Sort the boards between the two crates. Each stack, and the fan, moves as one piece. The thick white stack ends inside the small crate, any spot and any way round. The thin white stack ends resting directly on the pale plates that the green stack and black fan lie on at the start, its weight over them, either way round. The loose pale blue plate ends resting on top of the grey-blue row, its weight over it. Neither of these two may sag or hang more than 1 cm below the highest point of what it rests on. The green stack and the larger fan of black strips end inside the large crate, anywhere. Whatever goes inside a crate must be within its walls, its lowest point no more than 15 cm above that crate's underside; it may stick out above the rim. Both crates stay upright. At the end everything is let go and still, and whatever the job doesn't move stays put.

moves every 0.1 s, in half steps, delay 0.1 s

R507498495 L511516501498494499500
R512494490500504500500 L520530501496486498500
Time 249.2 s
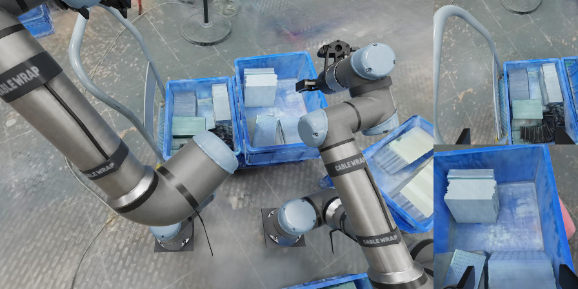C561 R581655390497586551600501503088 L435586388499588547600500502087

R530486477500508500500 L544566503492470494500
R544478464500512500500 L566596503487456491500
R566466444500518500500 L588630506483440489500
R581458428500522500500 L603654507480430487500
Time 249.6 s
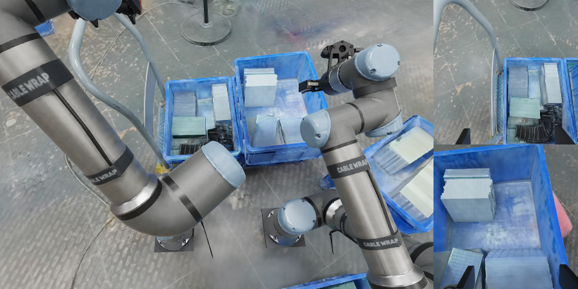C561 R585653386500586551600501499088 L441597388496591542598497518087

R595450406498526499500 L614668506478424486500
R606444389498530499500 L619676506478420486500
R609440366498534499500 L622680505478418486500
R612438349498536499500 L623682506478418486500
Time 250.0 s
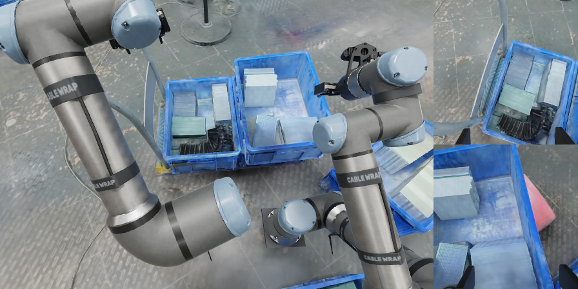C561 R598647374506586550599501487088 L455617389490595530587494549087

R606440334498538499500 L622684505478418486500
R601442322498538499500 L619686506478416486500
R587448318498538499500 L611692509478416486500
R576452314498538499500 L603696511480416487500
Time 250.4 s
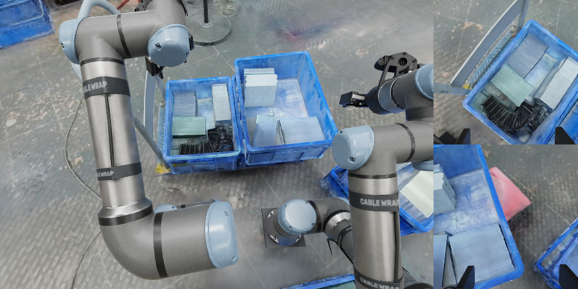C561 R610640353514587548596500471088 L469640391488598517564495576087

R559460321500536500500 L587702514481416488500
R547466330500534500500 L575708517483416489500
R534472350500528500500 L548708521487418491500
R524478368500524500500 L525708525490422493500
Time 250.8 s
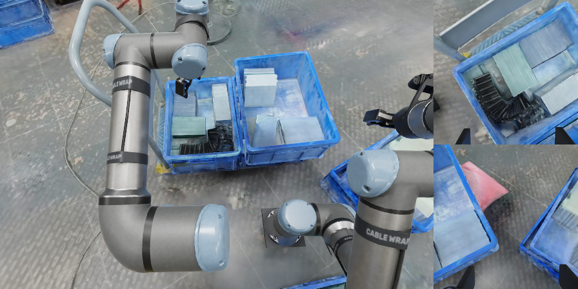C561 R616636335520587546591500459088 L478661392489599507538498593087

R516484397500518500500 L505692525494430494500
R510488421500514500500 L489678526496438498500
R505492448500508500500 L482652522498448499500
R502496470 L478630520498456499500
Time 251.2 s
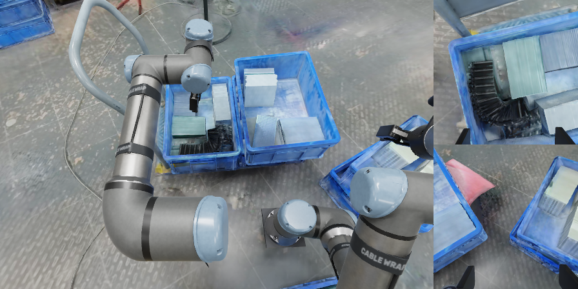C561 R618634323524587544588500453088 L479684396490599501510500599087

R500498482 L481598515500468500500
R500498491 L485574512500476500500
R500498496 L489548508500484500500
L493528505500490500500
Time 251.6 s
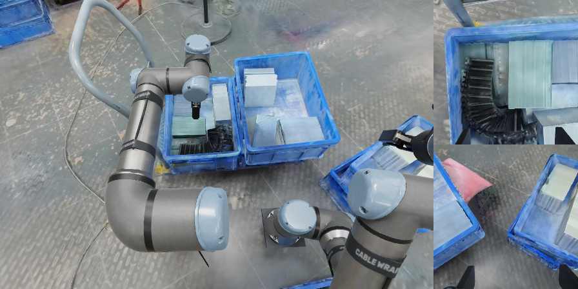C561 R618634321524587544588500452088 L476695397489599500497500600087

L496516503
L497508501
L497504501
hold
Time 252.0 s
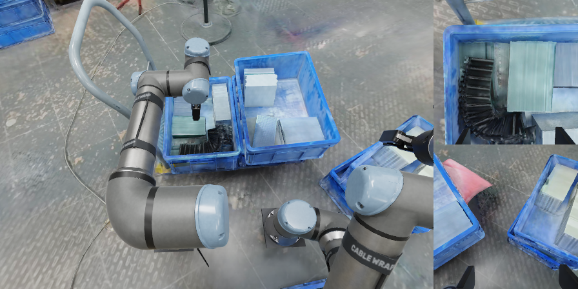C561 R618634321524587544588500452088 L476697398489599499495500600087

hold
hold
hold
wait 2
L495516497501500503460
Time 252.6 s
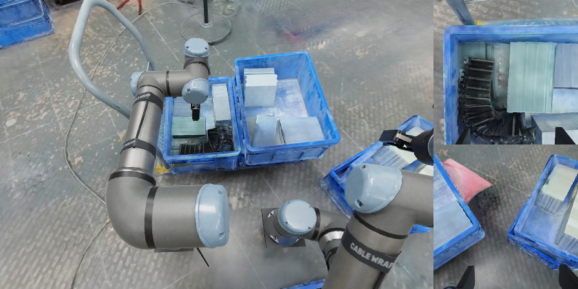C561 R618634321524587544588500452088 L476697398489599499495500600087

L488534496500502504460
L475572491499502511460
L464604488499504515490
L453634482499504520460
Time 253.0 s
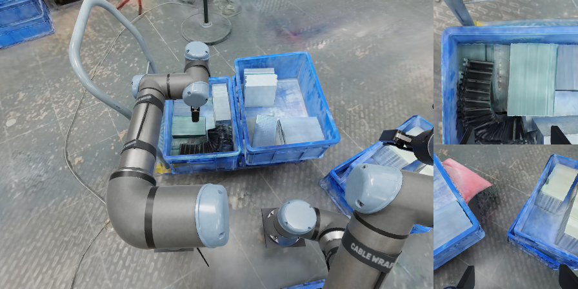C561 R618634321524587544588500452088 L473704397486599499495500600058

L448652479499504524460
L448650479499504524460
L449642480499504522460
L459620483500504518460
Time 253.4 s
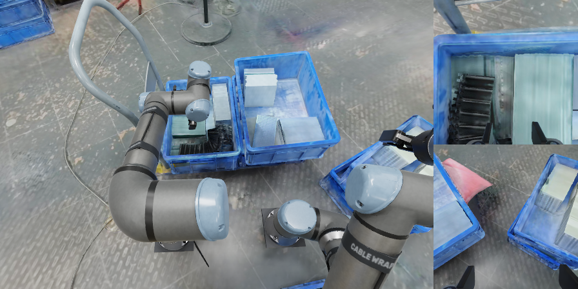C561 R618634321524587544588500452088 L468720395478597499496500600035

L467600485501504516465
L476580490501502512480
L486566493501502507490
L491556495500500504493
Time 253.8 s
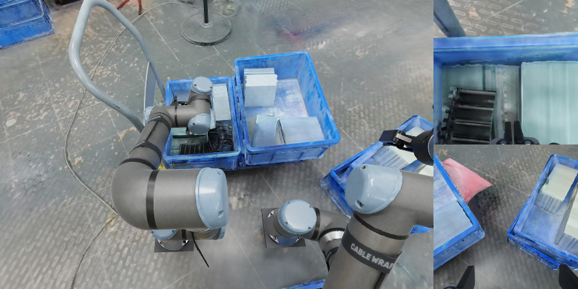C561 R618634321524587544588500452088 L464733394472596499497500600001

L496550498
L498546499
L500544500
L501544498
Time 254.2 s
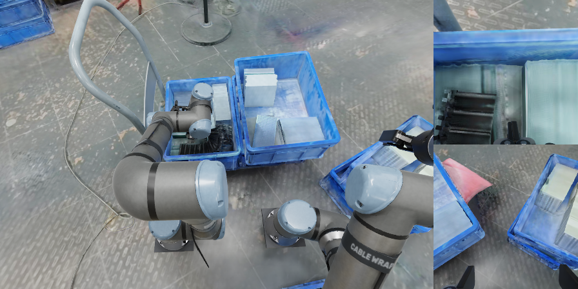C561 R618634321524587544588500452088 L463739393471596499497500600000

L501544498
L501540498
L500538500
L500528500
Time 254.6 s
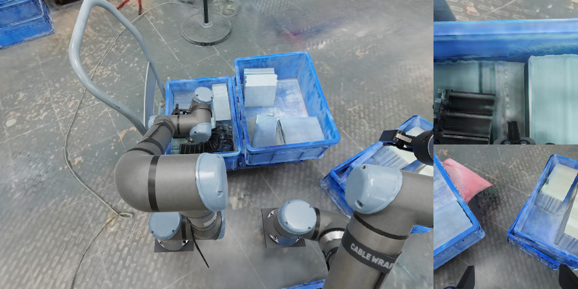C561 R618634321524587544588500452088 L463744393471596499497500600000

L500518500
L500510509
L499504520500504500500
L496502534
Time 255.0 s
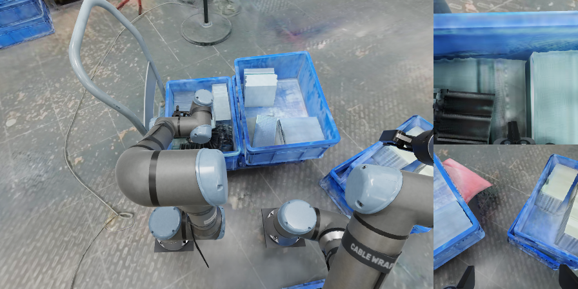C561 R618634321524587544588500452088 L463746393471596499497500600000

L492498550500508500500
L492496559500508500500
L490496567500508500500
L491496561500508500500
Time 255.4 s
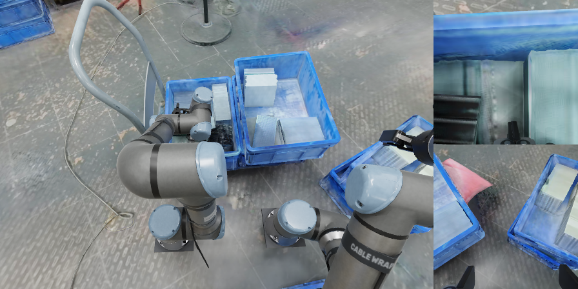C561 R618634321524587544588500452088 L462746399471596500500501600000

L493496553502508501500
L494496537
L496496525
L502478513
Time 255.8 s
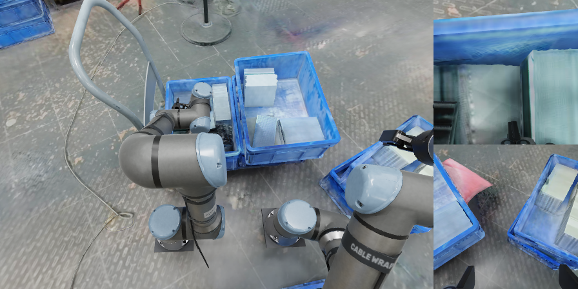C561 R618634321524587544588500452088 L462746404471596501503500600000

L509460505
L525422509490502497540
L540388514481504497540
L553370541455506492540
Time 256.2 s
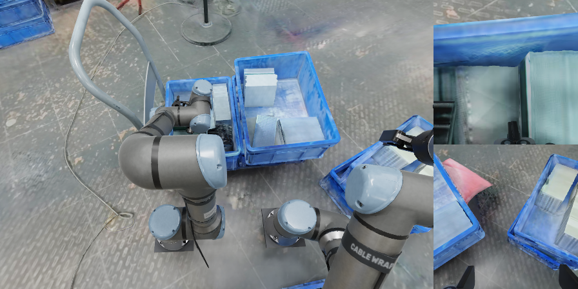C561 R618634321524587544588500452088 L464739406471596497504504600003

L563362565431508489540
L567388587415502480540
L568416599407494476540
L563450599412484474540
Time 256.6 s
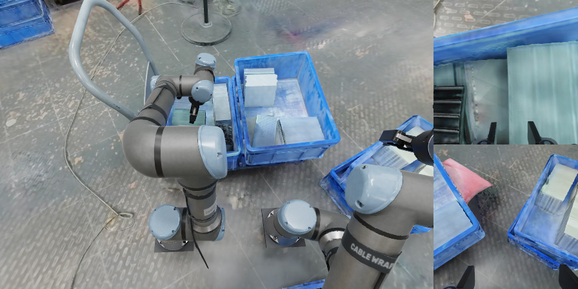C561 R618634321524587544588500452088 L471726416478592468507534594041

L556478595419478473540
L546494583431476477540
L539502572441476478535
L530504554457482484520
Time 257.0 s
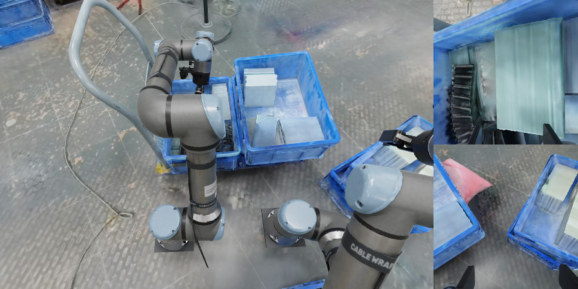C561 R618634321524587544588500452088 L477724426489581442504559581077

L521504541466486487510
L514502525479490493507
L508500515487494495500
L504498509492496498500
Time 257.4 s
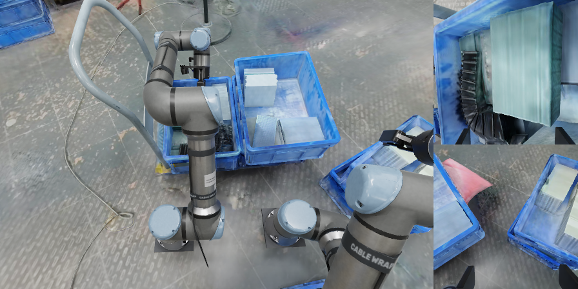C561 R618634321524587544588500452088 L479725430497572431503569572087

L503496504
L502496501
L500496500
hold
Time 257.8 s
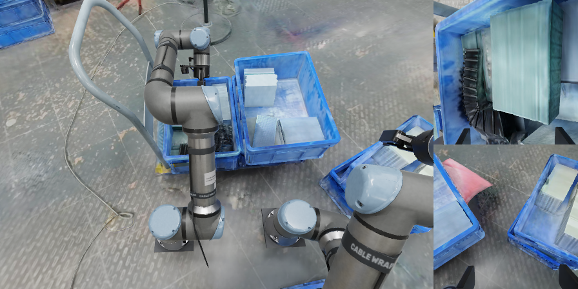C561 R618634321524587544588500452088 L479725431498571430502570571087

hold
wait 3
L496516491
L489532483
L487552477
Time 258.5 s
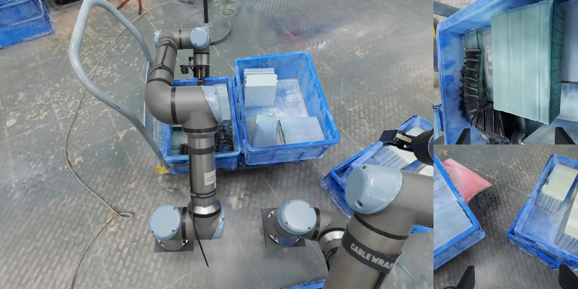C561 R618634321524587544588500452088 L479727430498571430502570571087

L484562474
L488570476496500500500
L492574477493500501500
L497576480491500500500
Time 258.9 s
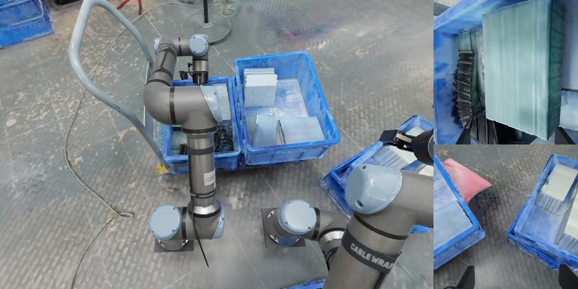C561 R618634321524587544588500452088 L478733427498571429502571571087

L499580481488500501500
L500580482488500501500
L499580484488500501500
L500566479486500501500
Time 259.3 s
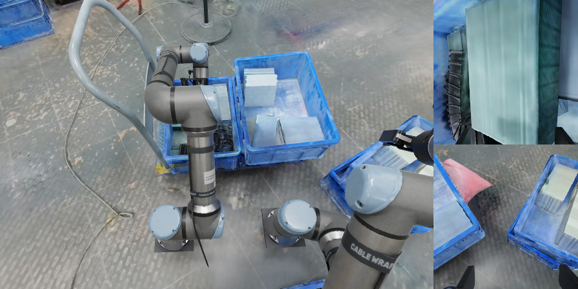C561 R618634321524587544588500452088 L477743425498568426502574568087

L500552475484500501500
L500538470479500500500
L500526466477502501500
L499520468477502501500
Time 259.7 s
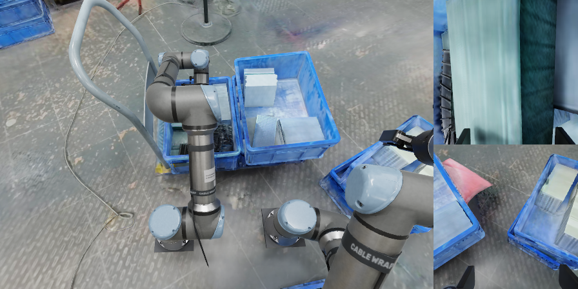C561 R618634321524587544588500452088 L477749422498561421502579561087

L500514470479502500500
L501510478484500501500
L501506485490500502500
L502492492493500501491
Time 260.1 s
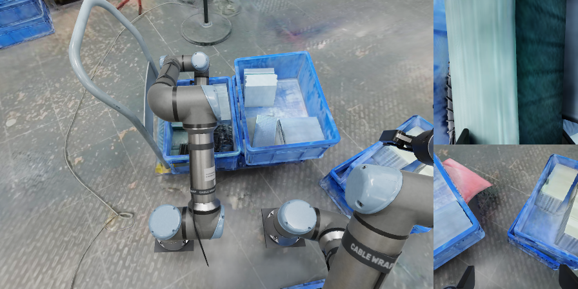C561 R618634321524587544588500452088 L477750419498556417502583556087

L501478498497500501491
L500464500498500499482
L500454500500500500482
L500446496500502500477
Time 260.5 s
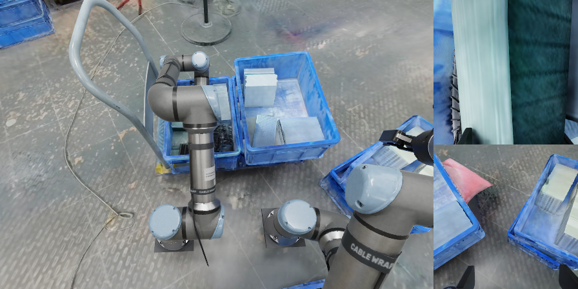C561 R618634321524587544588500452088 L477747419498554416501584554077

L501442494500502500483
L500442487500502500482
L500444482500500500487
L501456485500500500480
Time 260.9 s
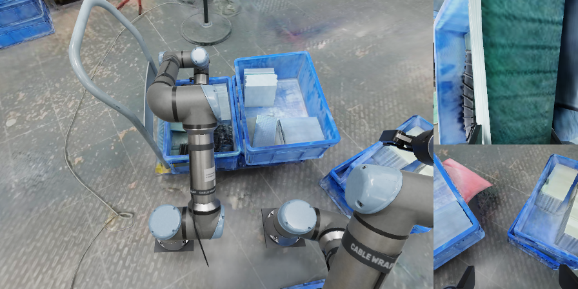C561 R618634321524587544588500452088 L477742418498554416502584554061

L501468489500500500485
L501480494500500500460
L499486497500500500460
L501490498502500501460
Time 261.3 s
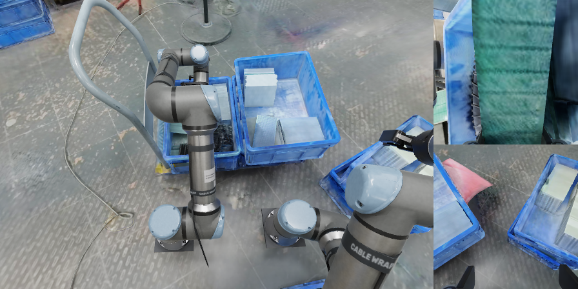C561 R618634321524587544588500452088 L477738417498554416502584554048

L501492498502500501460
L500494500502500501460
L500496500500500500460
hold
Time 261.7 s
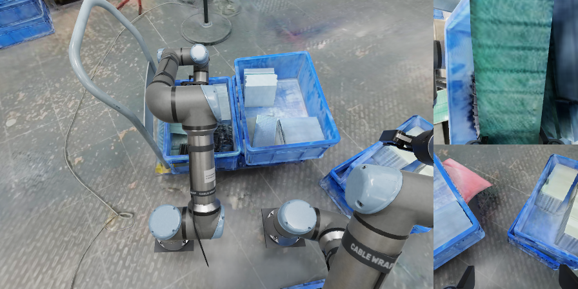C561 R618634321524587544588500452088 L477738417498554416501584554048

hold
hold
hold
hold
L500500500
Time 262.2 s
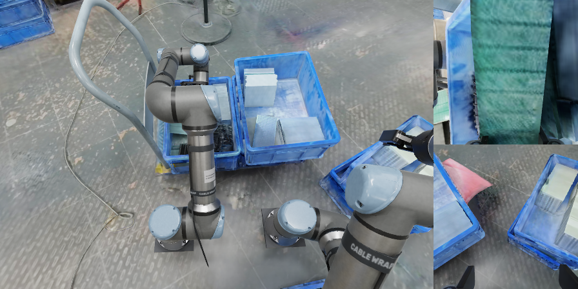C561 R618634321524587544588500452088 L477737417498554416501584554047

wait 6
L501492507510500498490
L499486515519500499490
L498474529535500498490
L496462541548500498490
L495460547557500499490
L493460551564500498490
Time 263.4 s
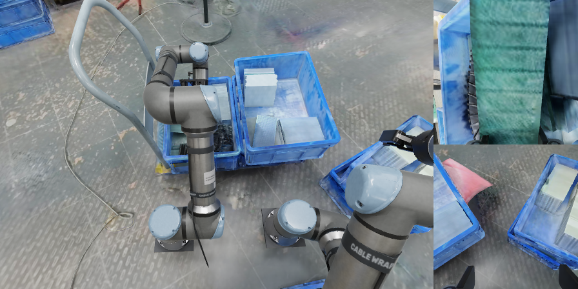C561 R618634321524587544588500452088 L477734421498569427502573569047

L493466551566500499490
L493472553567500497490
L493480551567500497490
L493484551569500498490
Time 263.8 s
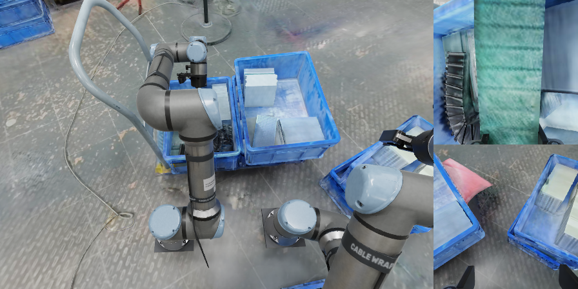C561 R618634321524587544588500452088 L476731427499586449503551586047

L493490551569500498490
L493494551569500498490
L494498549566500499490
L494502546564500498490
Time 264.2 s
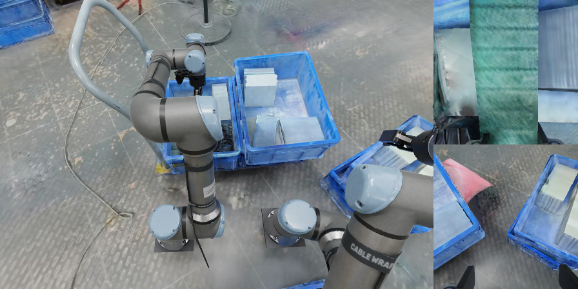C561 R618634321524587544588500452088 L476730432499596472503528596047

L495504536555500499490
L496506525546500499490
L498508508532500499490
L498508495523500499490
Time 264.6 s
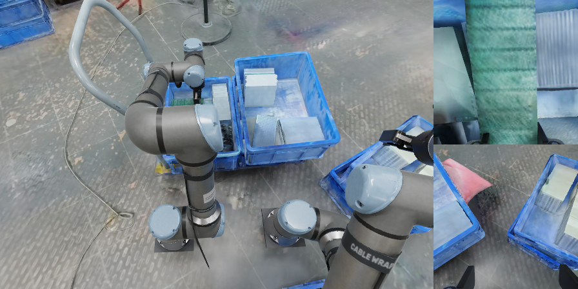C561 R618634321524587544588500452088 L475731436500600493503507600047

L498506490514500499519
L497504492510500498519
L498502495504500500519
L499502497503500499519
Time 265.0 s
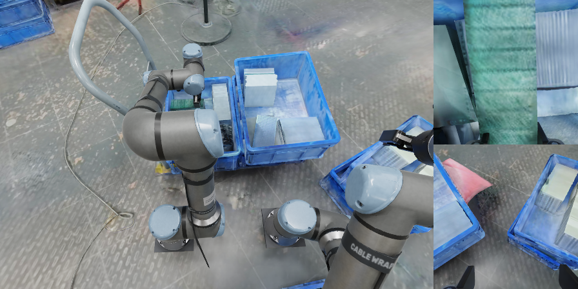C561 R618634321524587544588500452088 L475732435500600500504500600053

L498500499502498501519
L498500499500500500507
hold
hold
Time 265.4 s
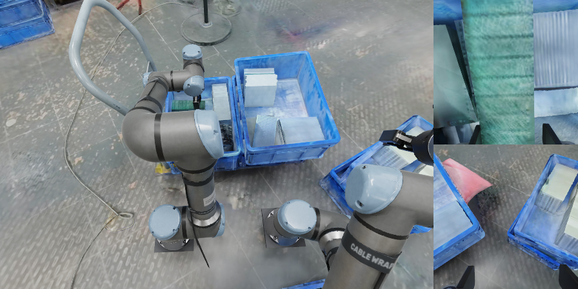C561 R618634321524587544588500452088 L475732435500600500504500600066

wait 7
L481508501
L462516503
L437524503
L421532504
L424530503
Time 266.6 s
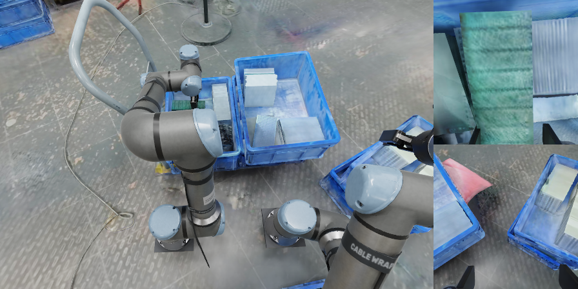C561 R618634321524587544588500452088 L470733436500600500504500600066

L433528503
L454520501500500500460
L472512501500500500460
L485506499500500500460
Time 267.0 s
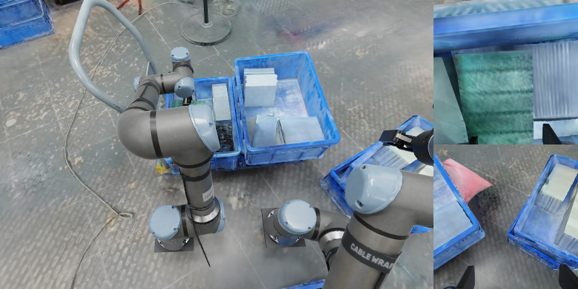C561 R618634321524587544588500452088 L463736436500600500504500600066

L494504499
L496502498500500500460
L498500499500500500460
L504478497500500500460
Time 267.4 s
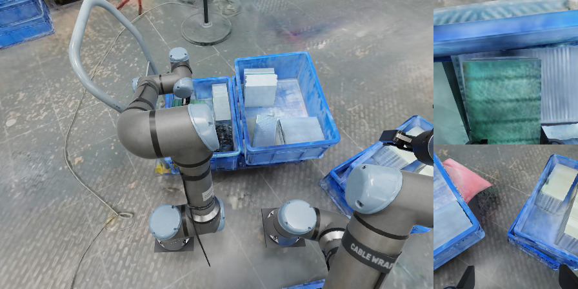C561 R618634321524587544588500452088 L462736436500600500504500600047

L505458498500498500460
L516422483
L525390475
L536368458
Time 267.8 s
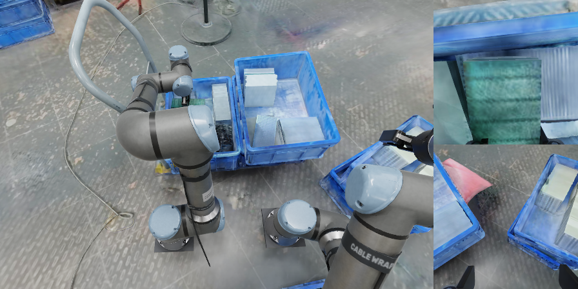C561 R618634321524587544588500452088 L463729435500600499503501600047

L541356445
L541362445
L538374445
L530400457
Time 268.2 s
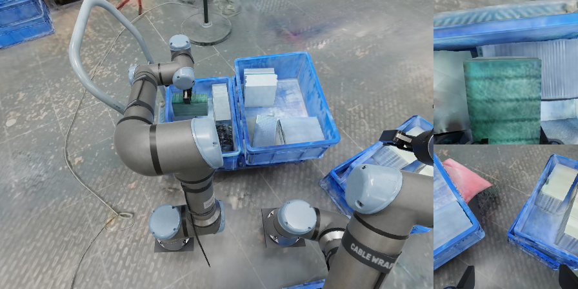C561 R618634321524587544588500452088 L467714429500600499503501600047

L525422466
L517448477
L511468488
L506480494
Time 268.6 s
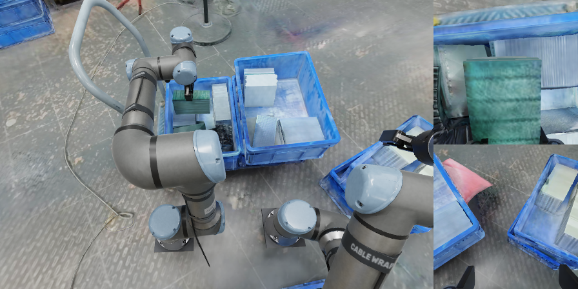C561 R618634321524587544588500452088 L470706425500600499503501600047

L504488497
L503492499
L503494499
L502496501
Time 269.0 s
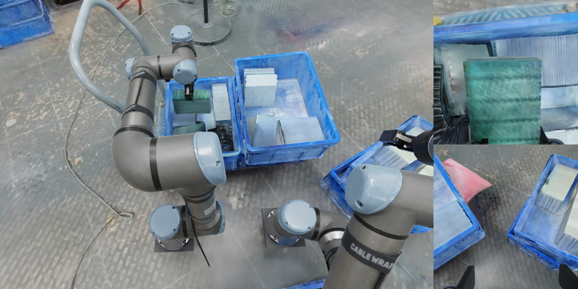C561 R618634321524587544588500452088 L470705425500600500503500600047

hold
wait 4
L509484491500504500490
L517468482500508500490
L536432462500520500490
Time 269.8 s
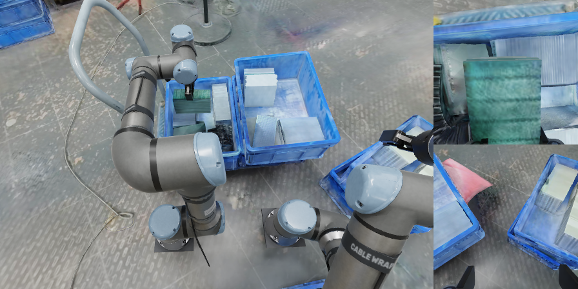C561 R618634321524587544588500452088 L471703424500600500504500600047

L551402446500528500490
L567370429500538500490
L577348419500544500490
L586336410500548500490
